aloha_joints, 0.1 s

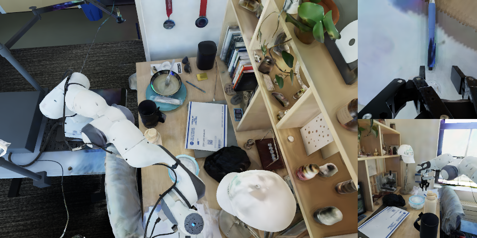R joints -38 62 -20 -51 19 103 -5, 499 -556 85, -9 13 -99, 78 62 1, 41. Camera 474 -630 1266, 4 45 -89, 100 -9 0
[-0.669, 1.090, -0.352, -0.893, 0.323, 1.791, -0.083, 0.46]

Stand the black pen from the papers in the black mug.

[-0.660, 1.084, -0.354, -0.946, 0.328, 1.835, -0.094, 0.45]
